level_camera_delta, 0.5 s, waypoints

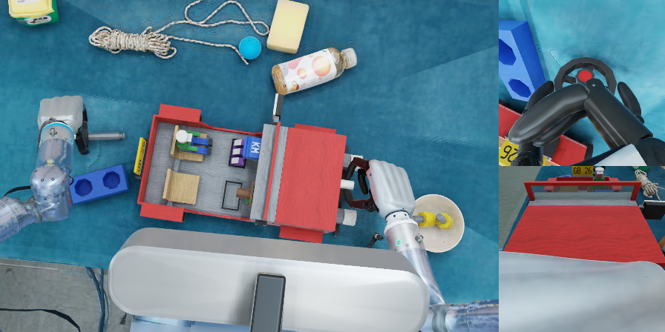R 186 991 133, -86 50 12, 14 1 99, 15, tips -28 100 106, -50 113 131, -53 87 95, -55 85 65, -70 83 53. L -346 1070 247, 38 90 -22, -18 31 93, 71, tips 27 89 130, 44 144 141, 38 76 82, 48 74 63, 62 70 51. Camera 1112, 0 99 17, 100 0 0

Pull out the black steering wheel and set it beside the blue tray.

R500500500500500500485t500500500i500500500 L504476508500500500509t500500500i500501500
